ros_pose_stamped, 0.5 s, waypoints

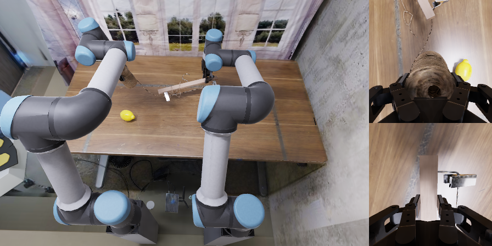R 723 -120 126, 0 4 -100, -94 -34 -1, 27. L 641 310 236, 1 -29 -96, -100 7 -3, 64. Camera -152 -6 1080, 52 0 -86, 2 -100 1
right_pose: {position: {x: 0.7230, y: -0.1199, z: 0.1260}, orientation: {x: -0.818, y: 0.575, z: 0.012, w: 0.017}}
right_gripper: {position: 0.0272}
left_pose: {position: {x: 0.6407, y: 0.3102, z: 0.2363}, orientation: {x: 0.672, y: -0.726, z: 0.112, w: 0.098}}
left_gripper: {position: 0.0639}

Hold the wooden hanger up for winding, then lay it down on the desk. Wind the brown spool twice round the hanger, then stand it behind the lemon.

right_pose: {position: {x: 0.7233, y: -0.1358, z: 0.0841}, orientation: {x: -0.827, y: 0.562, z: 0.006, w: 0.006}}
right_gripper: {position: 0.0003}
left_pose: {position: {x: 0.6300, y: 0.3093, z: 0.1799}, orientation: {x: 0.659, y: -0.749, z: 0.046, w: 0.045}}
left_gripper: {position: 0.0244}
